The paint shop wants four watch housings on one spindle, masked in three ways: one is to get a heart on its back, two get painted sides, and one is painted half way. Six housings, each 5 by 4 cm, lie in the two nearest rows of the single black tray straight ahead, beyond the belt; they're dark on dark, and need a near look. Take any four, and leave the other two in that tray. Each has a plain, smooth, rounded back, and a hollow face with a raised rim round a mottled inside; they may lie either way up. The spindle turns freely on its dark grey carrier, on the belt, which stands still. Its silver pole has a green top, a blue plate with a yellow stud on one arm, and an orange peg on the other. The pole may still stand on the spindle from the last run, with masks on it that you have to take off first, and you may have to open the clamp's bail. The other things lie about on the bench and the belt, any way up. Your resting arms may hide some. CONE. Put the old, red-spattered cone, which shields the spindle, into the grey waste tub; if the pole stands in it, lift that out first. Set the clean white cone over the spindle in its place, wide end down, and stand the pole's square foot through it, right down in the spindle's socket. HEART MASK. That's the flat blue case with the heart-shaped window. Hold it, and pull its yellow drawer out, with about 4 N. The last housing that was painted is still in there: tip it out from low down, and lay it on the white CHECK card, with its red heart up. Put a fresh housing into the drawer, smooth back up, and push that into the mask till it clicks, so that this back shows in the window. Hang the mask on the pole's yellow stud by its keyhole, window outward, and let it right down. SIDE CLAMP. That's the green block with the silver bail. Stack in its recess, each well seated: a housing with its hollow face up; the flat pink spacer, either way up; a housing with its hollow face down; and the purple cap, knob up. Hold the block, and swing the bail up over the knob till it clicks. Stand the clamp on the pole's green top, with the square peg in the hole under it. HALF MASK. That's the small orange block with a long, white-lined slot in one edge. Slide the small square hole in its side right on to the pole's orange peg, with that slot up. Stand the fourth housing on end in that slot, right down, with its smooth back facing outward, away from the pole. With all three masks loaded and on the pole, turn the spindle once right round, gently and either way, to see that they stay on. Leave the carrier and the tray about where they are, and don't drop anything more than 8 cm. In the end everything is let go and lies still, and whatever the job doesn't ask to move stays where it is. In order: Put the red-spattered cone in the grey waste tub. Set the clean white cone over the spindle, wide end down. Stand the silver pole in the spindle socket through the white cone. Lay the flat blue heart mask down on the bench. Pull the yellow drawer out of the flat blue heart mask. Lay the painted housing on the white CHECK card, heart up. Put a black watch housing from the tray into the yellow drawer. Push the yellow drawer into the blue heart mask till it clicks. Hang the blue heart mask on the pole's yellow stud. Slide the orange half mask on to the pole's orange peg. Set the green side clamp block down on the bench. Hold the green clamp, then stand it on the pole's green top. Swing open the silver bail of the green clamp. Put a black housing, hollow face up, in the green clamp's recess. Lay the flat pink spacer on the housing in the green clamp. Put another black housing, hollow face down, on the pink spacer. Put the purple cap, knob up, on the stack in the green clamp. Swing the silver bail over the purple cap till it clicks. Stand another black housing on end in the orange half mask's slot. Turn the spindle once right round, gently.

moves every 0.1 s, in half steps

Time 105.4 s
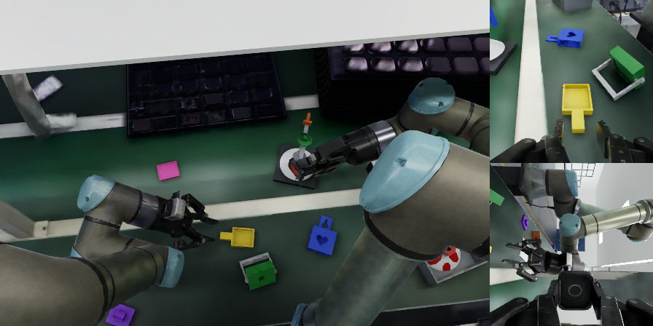C565 R528703344407500463500400500039 L481747321573568495492501400040

hold
L523476511504490488523
L548452520505480476523
L565434525508472467522
L563434524508472467510
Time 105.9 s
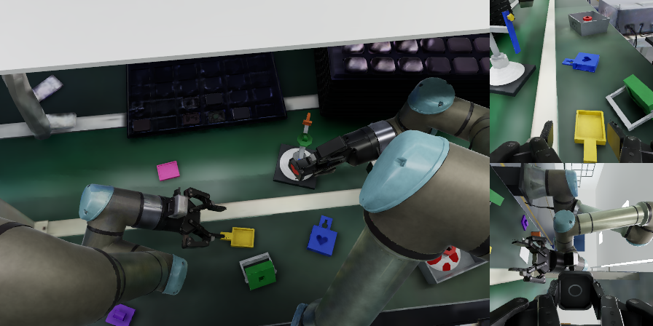C565 R528703344407500463500400500039 L489739325582557507505505400063

L563434524508472467500
L563434526506472467500
L563434524506472467500
L563434526508472467500
L563432526508472467500
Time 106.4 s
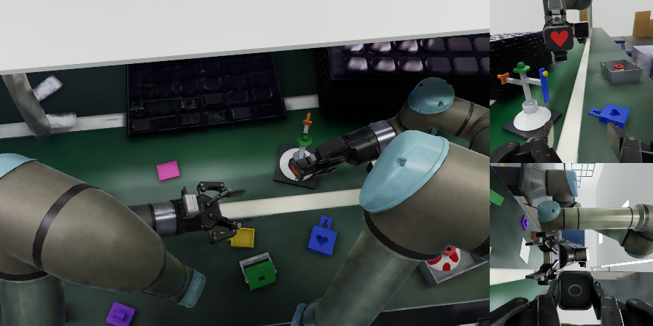C565 R528703344407500463500400500039 L503723331590533529529507404063

L563434528508472467500
L563432526508472467500
L563434526508472467500
L563432526508472467500
L561434526508472467500
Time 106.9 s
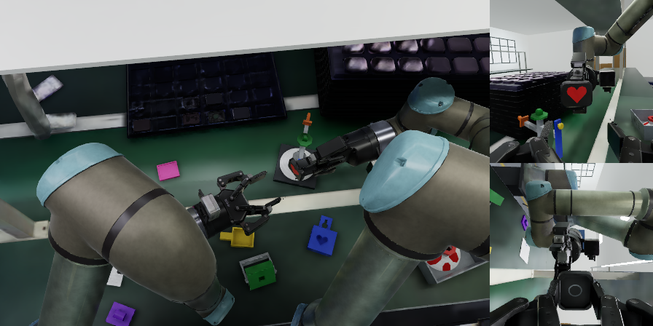C565 R528703344407500463500400500039 L518708337586507551551503414063

L538458515507482479500
L515482506503494490500
hold
hold
hold
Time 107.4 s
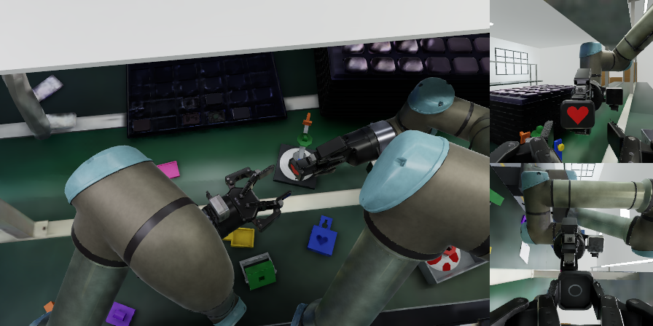C565 R528703344407500463500400500039 L521704339584500555555501416063

hold
L507496505
L513494508
L517492510
L513492510
L513492508
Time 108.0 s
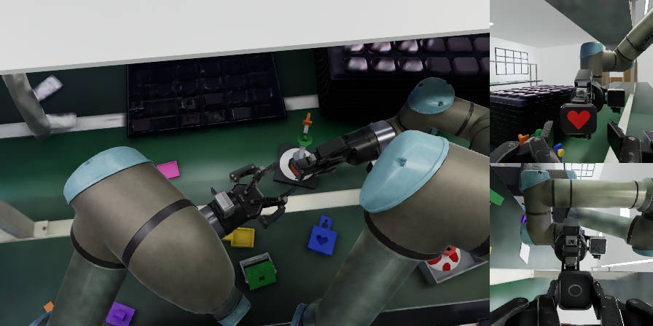C565 R528703344407500463500400500039 L524703340584500555555501416063

L511494507
L511496506
L509496507
L509498505
L509498505
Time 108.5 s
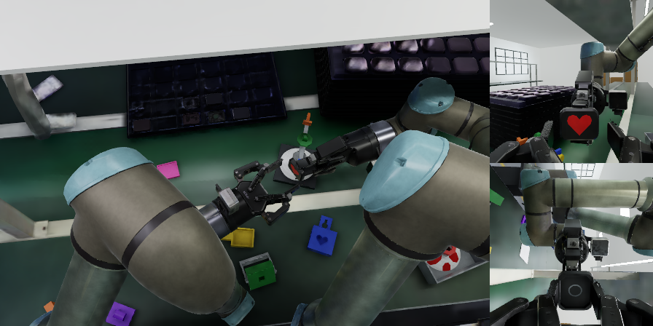C565 R528703344407500463500400500039 L526703342584500555555501416063

L507498505
L507500505
L505500505
L506500503
L506500503
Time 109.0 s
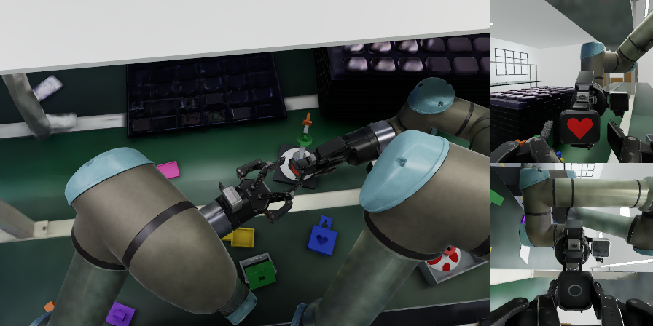C565 R528703344407500463500400500039 L527703343584500555555501416063

L506500503
L506500503
L506500503
L506500503
L505500505
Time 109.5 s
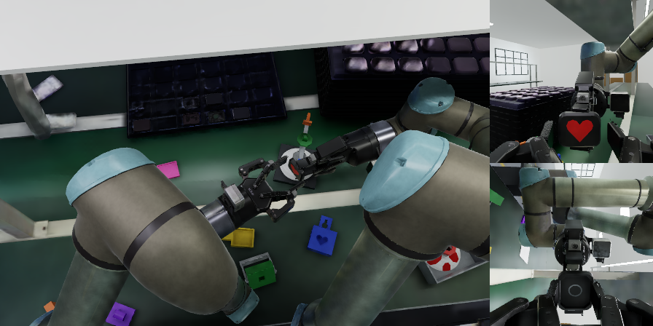C565 R528703344407500463500400500039 L529703343584500555555501417063

L504500502
L504500502
L504502502
L506502503
L504502502
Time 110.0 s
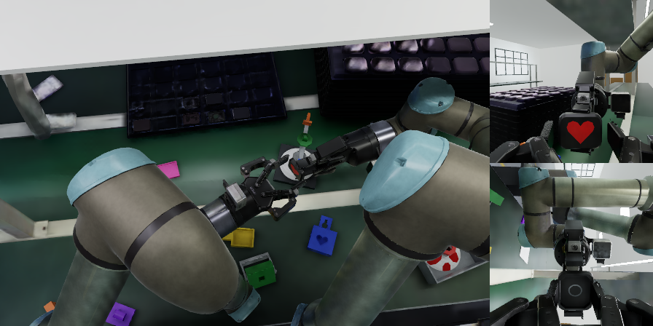C565 R528703344407500463500400500039 L529703344584500555555501416063

hold
hold
hold
L500500500500498502478
L500500500500498502478
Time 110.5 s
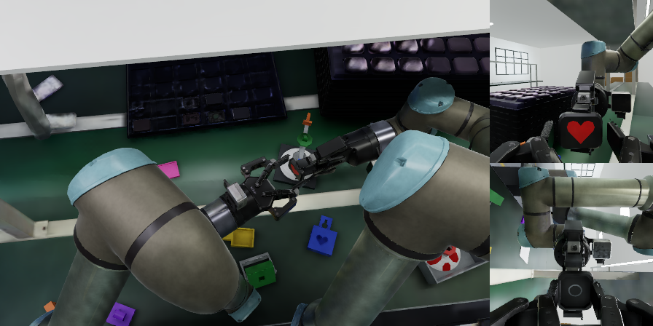C565 R528703344407500463500400500039 L530703344583500556556501417055

L500500500500500500478
L500498498500500498492
L500498498500500500492
L500500500500500500492
hold
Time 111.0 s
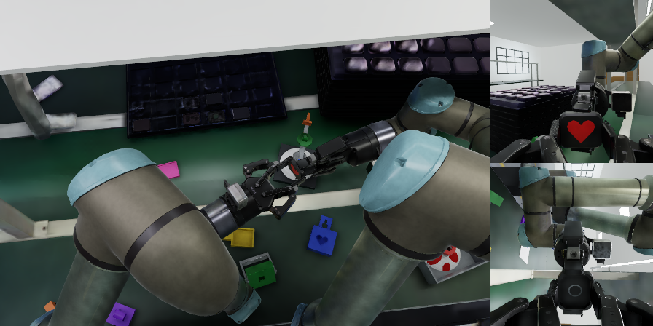C565 R528703344407500463500400500039 L529703344583500555555501417048

hold
hold
R502500502500502500519 L500500500
R502500500500502500519
R500500500500500500519 L500498500
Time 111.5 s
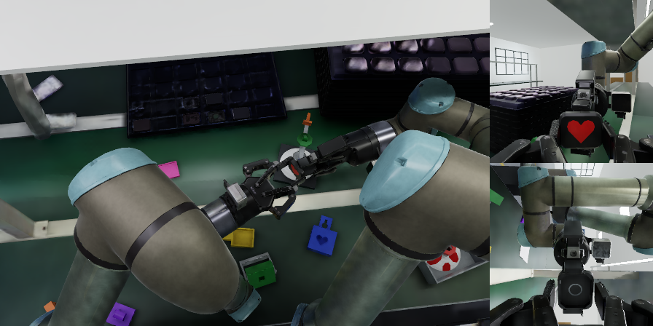C565 R528703344407500464500400500052 L529703344583500555555501417048

R500500500500500500511
R515484506 L485486494
R531472512 L469474488
R527474510 L473476490
R512488504 L488488496
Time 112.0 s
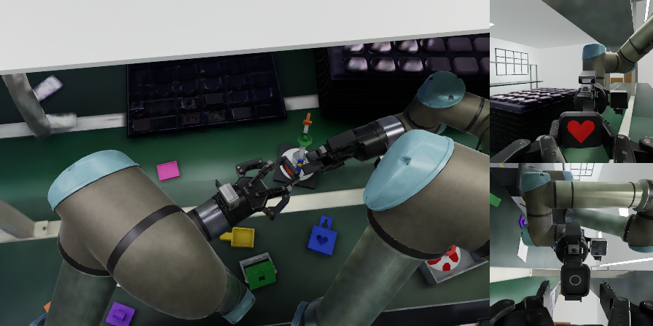C565 R532699346407500464500400500058 L526699343583500555555501417048

hold
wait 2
R497502506507496495500
R491508523520482486500
R479514550540466473500
R466512578555452463500
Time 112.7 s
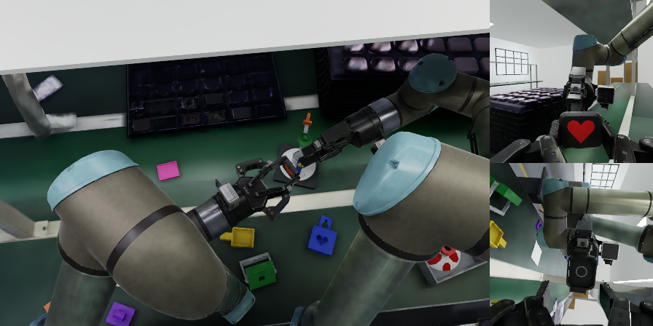C565 R529701351413517453490402483058 L526699343583500555555501417048

R450504602566446458500
R436488621572446459500
R428474622569452463500
R430466604558464471500
R447472568539478483500
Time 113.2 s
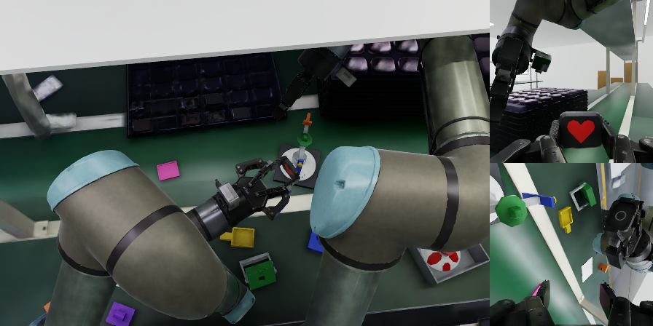C565 R516696376444565448481429433058 L526699343583500555555501417048

R474486531517490492500
R493498507
hold
R498504502
R498504502
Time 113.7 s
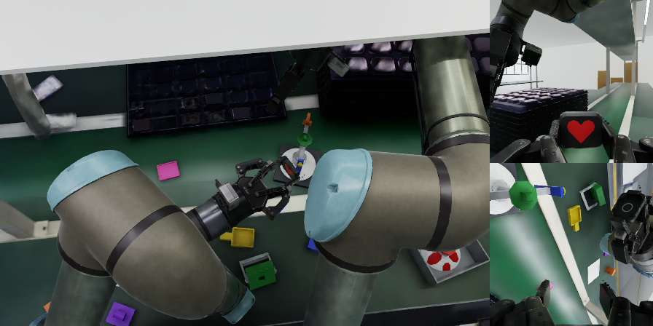C565 R514695378447568449481432429058 L526699343583500555555501417048

hold
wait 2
R500506502502498500500
R497524510506494497500
R493550519513486492500
R490576531520480486500
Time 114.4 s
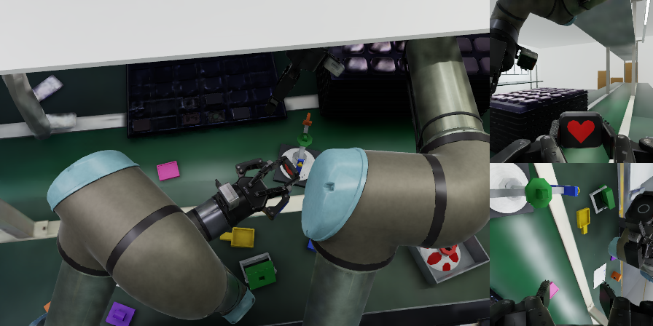C565 R513701381452573451483437424058 L526699343583500555555501417048

R487594541526474483500
R483606552533472480500
R476612559537468477500
R471612567540468475500
R467608570542468475500
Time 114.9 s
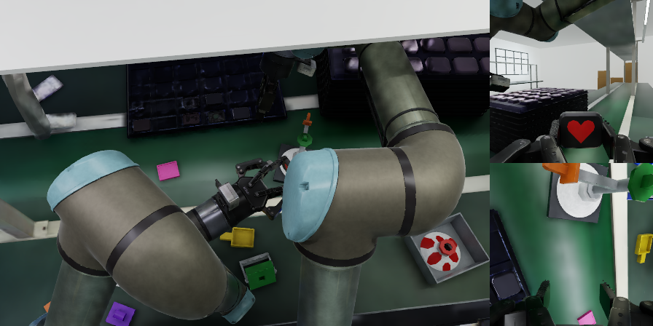C565 R508724394477591465494463407058 L526699343583500555555501417048

R462598572541472477500
R461588570539474479500
R459574563537476481500
R461562555535480482500
R464546544530484486500
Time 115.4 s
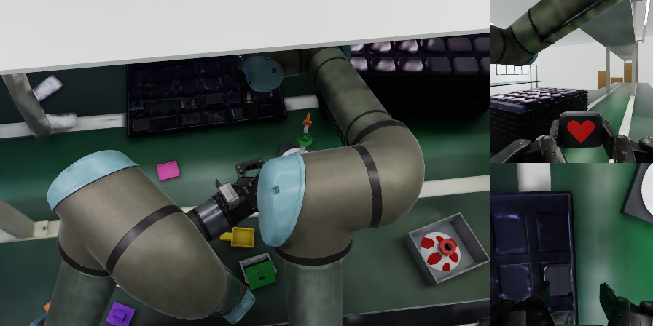C565 R499742410496600492509493401058 L526699343583500555555501417048

R472532531522488489500
R484520518513492494500
R493510507504498497500
R500506500
hold
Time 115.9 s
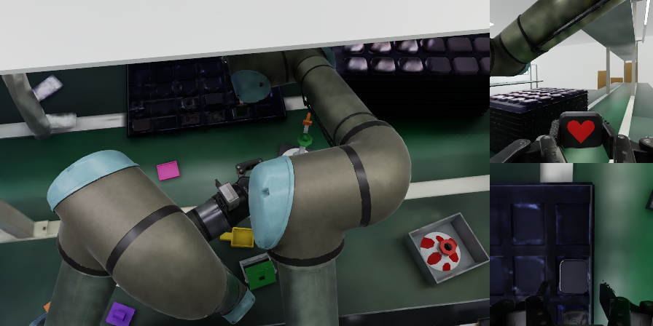C565 R496745413500600500513500401058 L526699343583500555555501417048

hold
hold
L500502502500498502490
L495506507498496504490
L488510515497494508490
L479514523494494511490
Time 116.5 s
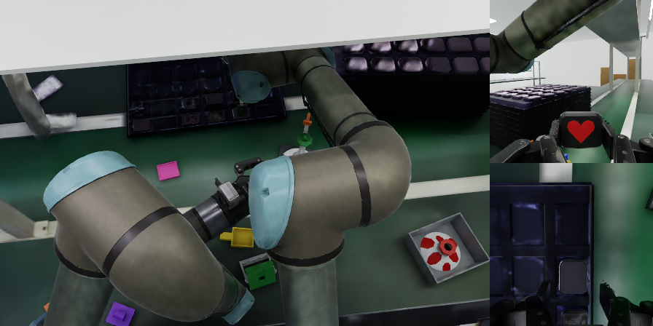C565 R496745413500600500513500401058 L524700345582503557557501418048

L468520532494492515490
L459524539489490519490
L450532542489486523490
L440534543487484524490
L430542543486484528490
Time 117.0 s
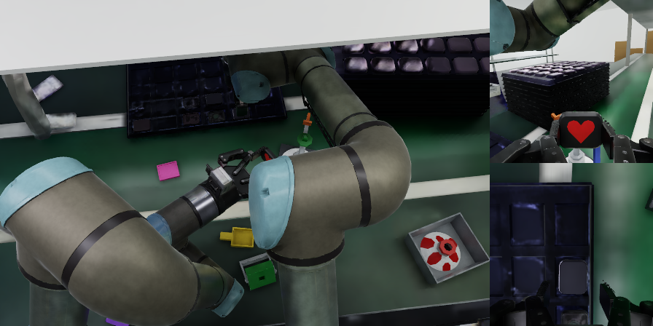C565 R496745413500600500513500401058 L514707353574522564564505424048

L418546540482484530490
L409550537480484532490
L398554527478484531490
L389558520478484533490
L380560507475484535490
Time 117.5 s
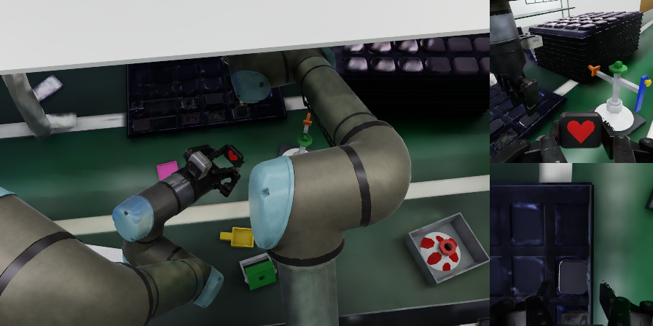C565 R496745413500600500513500401058 L491719360556550566572510431048

L374562496473484535490
L367562483471486535490
L365562470470486532490
L365558456468488532490
L366558442466488530490
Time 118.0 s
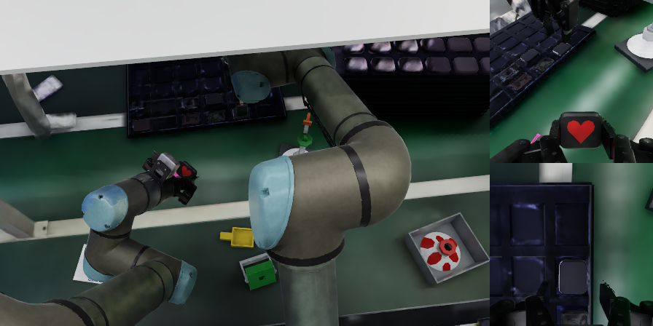C565 R496745413500600500513500401058 L461733354532577555576514436048

L370554431466490528490
L373552419466490526490
L381546410467492524490
L388542403465494520490
L398536400465494518490
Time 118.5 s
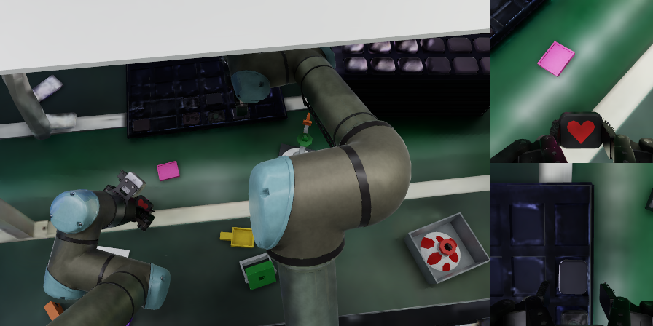C565 R496745413500600500513500401058 L433744334513593533577512438048

L406532397468494516490
L418526399470496514490
L428522402472496511490
L439518409473496509490
L450514417477496507490
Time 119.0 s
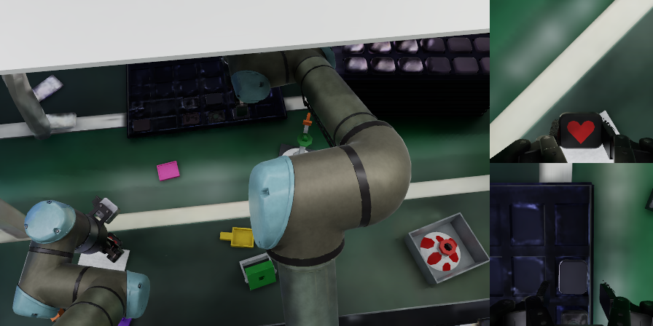C565 R496745413500600500513500401058 L416750312503599511579505439048

L459510428479498505490
L469508442485500504490
L477506457488500502490
L487504474494500501490
L494500487
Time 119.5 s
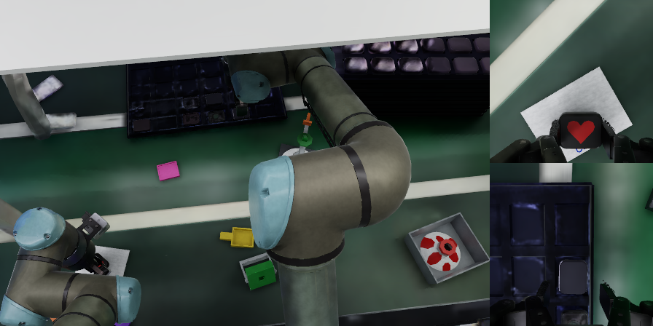C565 R496745413500600500513500401058 L410751301500600501579500439048

hold
hold
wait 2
L500506500
L500510500
L500512500
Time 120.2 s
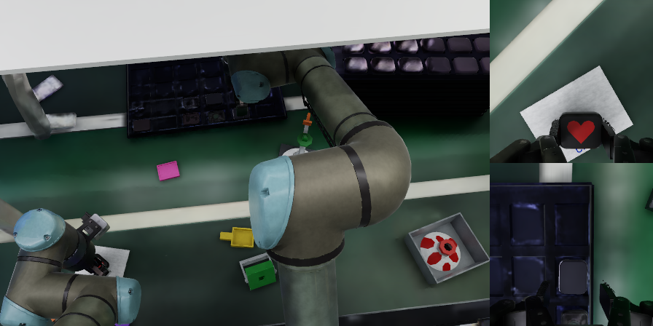C565 R496745413500600500513500401058 L410752301500600501579500439048

L500510500
L500508500
L500508500
L500508500
L500508500
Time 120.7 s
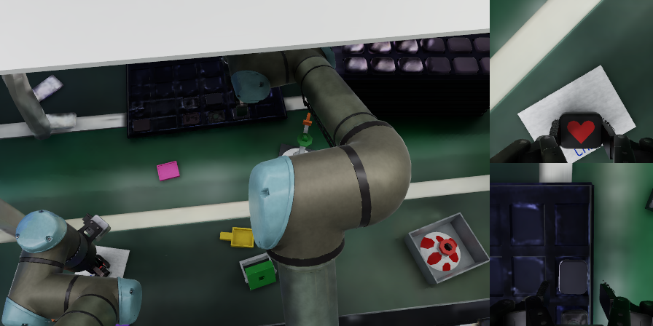C565 R496745413500600500513500401058 L410754301500600501579500439048

L502506500
L502506500
L502506502
L500506502
L500506500
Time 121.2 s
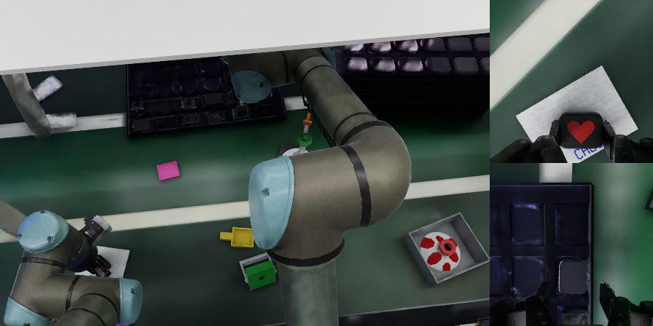C565 R496745413500600500513500401058 L410755301500600501579500439048

L500504500
L500506500
L500506500
L500506500
hold
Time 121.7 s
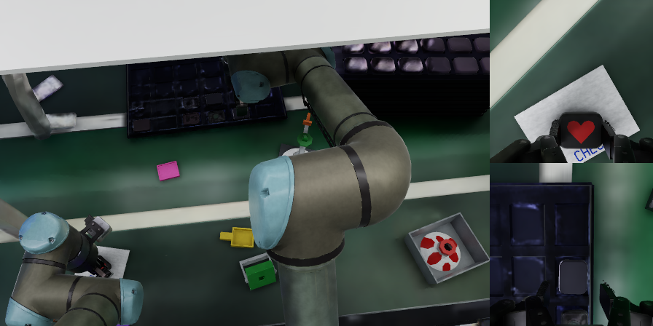C565 R496745413500600500513500401058 L410756301500600501579500439048

hold
hold
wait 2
L500500500500500500514
L500500500500500500514
L500500500500500500514
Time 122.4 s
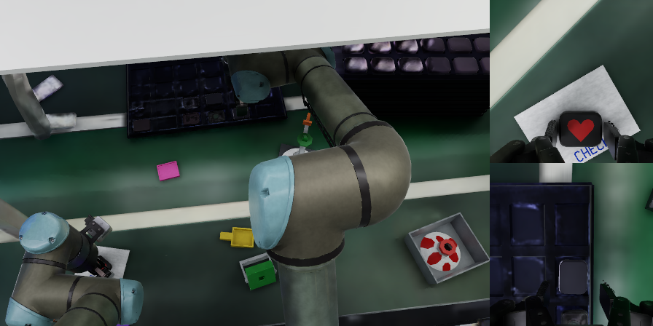C565 R496745413500600500513500401058 L410757301500600501579500439059

L500500500500500500507
L500456500
L500410500
L501418504
L500464502
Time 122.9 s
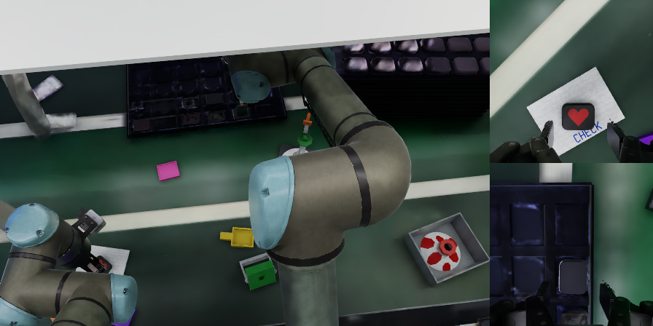C565 R496745413500600500513500401058 L410745301500600501579500439062

hold
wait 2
R502506502500500500494
R504512502500500500494
R506516503500502500494
R506520501
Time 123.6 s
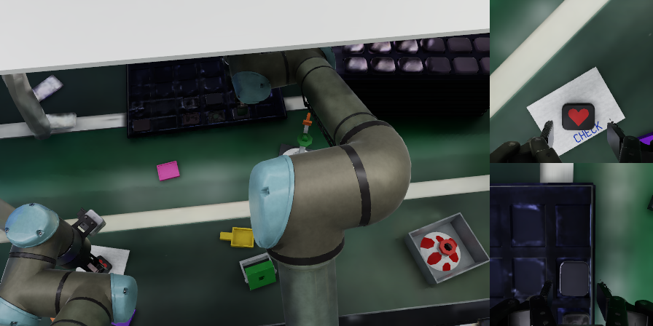C565 R496746413500600501512501401052 L410745301500600501579500439062

R506520501
R506520501
R504518501
R502516498
R502516498
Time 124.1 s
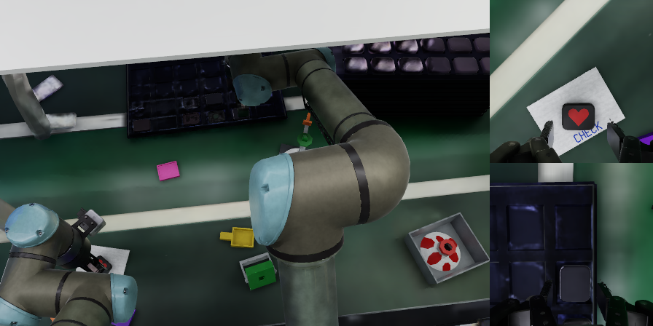C565 R497749413500600500512500401052 L410745301500600501579500439062

R502516498
R502514500
R502514500
R500512500
R500512498
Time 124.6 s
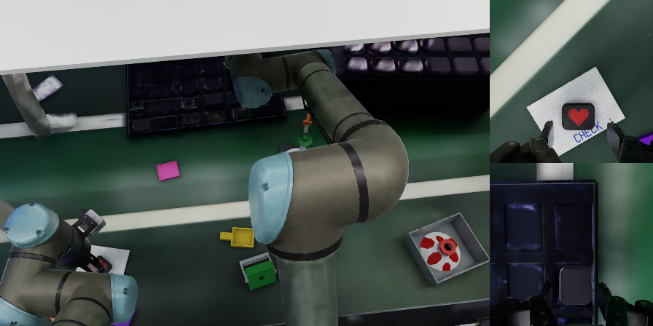C565 R497750413500600500512500401052 L410745301500600501579500439062

R500512498
R502512498
R502512500
R502512498
R500512500
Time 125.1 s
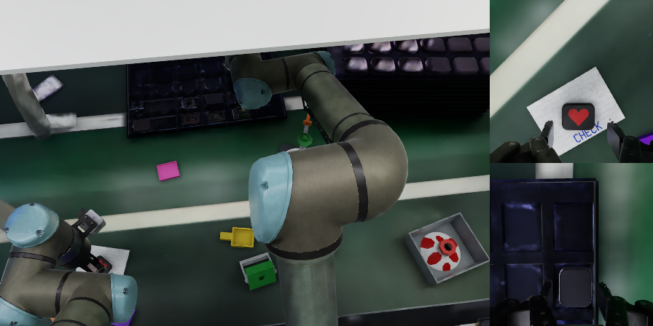C565 R497752413500600500512500401052 L410745301500600501579500439062

R500512500
R500512500
R500510500
R502510500
R502508498
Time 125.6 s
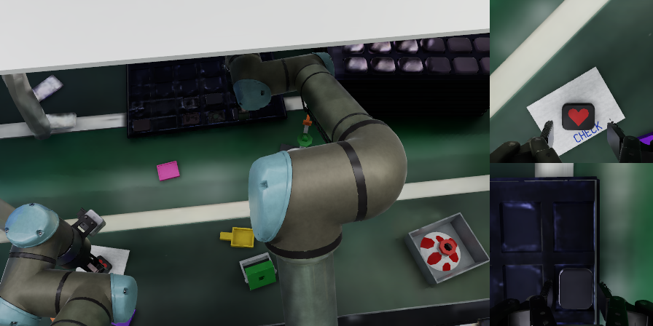C565 R497753413500600500512500401052 L410745301500600501579500439062

R502508498
R500506498
R500506500
R500504500
hold
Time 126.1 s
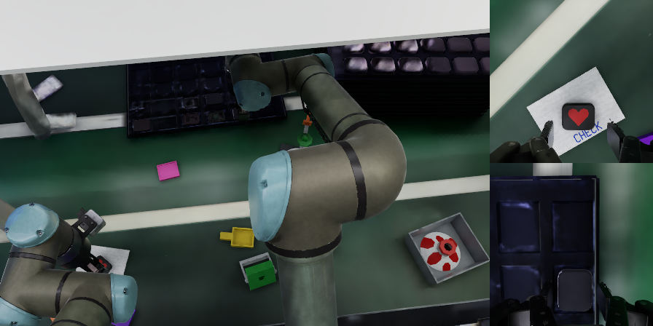C565 R497754413500600500512500401052 L410745301500600501579500439062

hold
hold
R500500500500500500480
R500500500500500500480
R500500500500500500480
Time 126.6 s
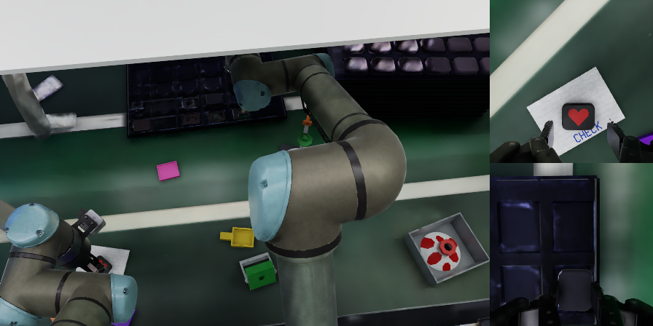C565 R497754413500600500512500401035 L410745301500600501579500439062

R500500500500500500494
R500470498
R500442498
R500416500
R500412502
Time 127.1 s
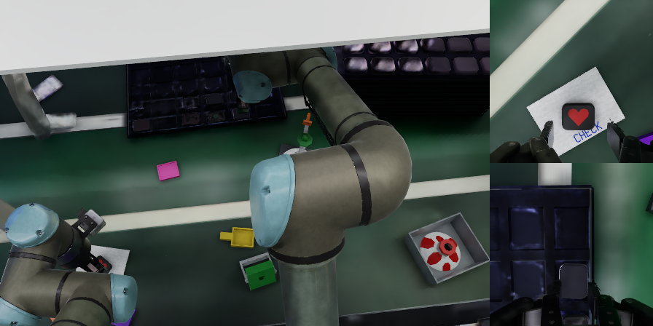C565 R497744413500600500512500401032 L410745301500600501579500439062

R500440502
R500472500
R500494500
R500496500
R500496500
R500496500
hold
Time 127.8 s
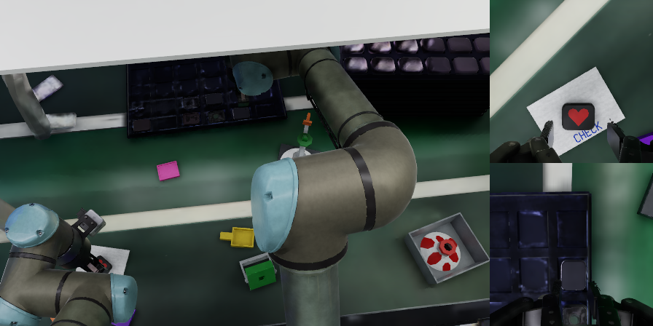C565 R497739413500600500512500401032 L410745301500600501579500439062

hold
hold
hold
R500508500500500500520
R500516500500500500520
R500522500500500500520
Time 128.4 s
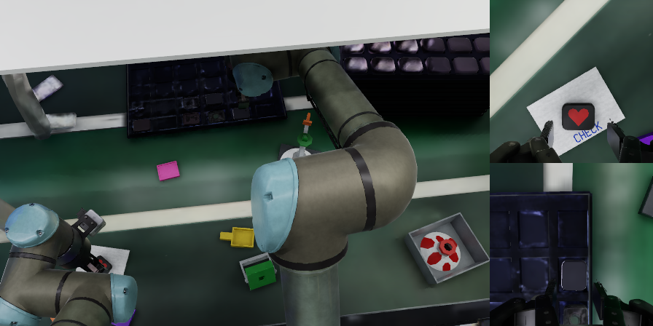C565 R497740413500600501512501401048 L410745301500600501579500439062

R500528500500500500508
R500528500
R500528500
R500528498
R500526498
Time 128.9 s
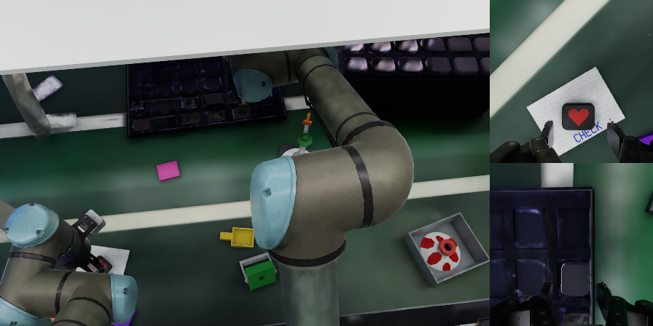C565 R497745413500600501512501401052 L410745301500600501579500439062

R500524498
R500522500
R500522500
R500520500
R500520498
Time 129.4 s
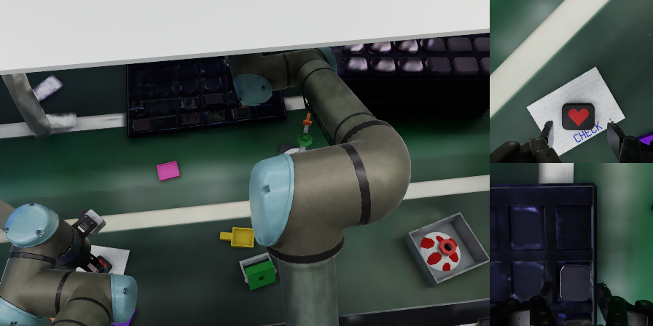C565 R497748414500600501512501401052 L410745301500600501579500439062

R500518498
R500516498
R500514498
R500514498
R500514498
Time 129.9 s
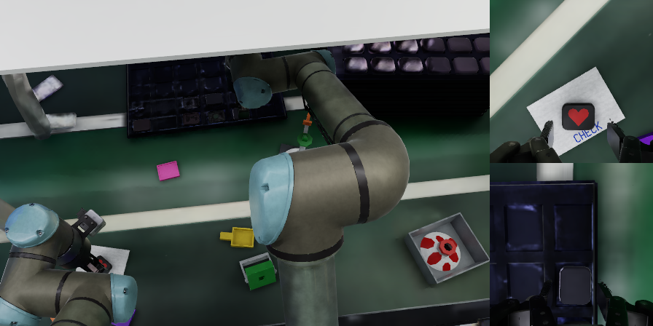C565 R497750413500600501512501401052 L410745301500600501579500439062

R500514500
R500512500
R500512500
R500510500
R500512500
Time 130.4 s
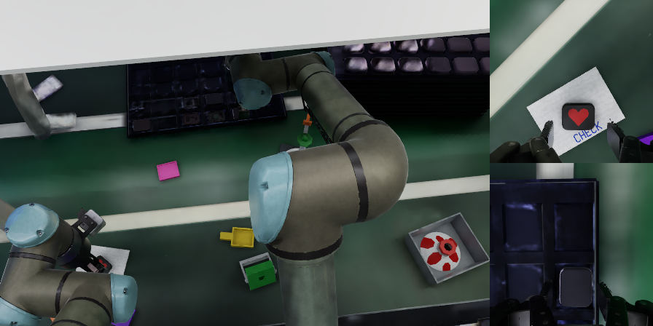C565 R497752414500600501512501401052 L410745301500600501579500439062

R500512498
R500512498
R500512498
R500512498
R500512498
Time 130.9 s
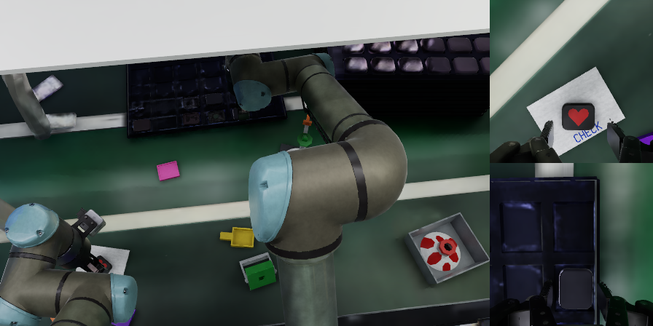C565 R497753413500600501512501401052 L410745301500600501579500439062

R500510498
R500510500
R500508500
R500506500
hold
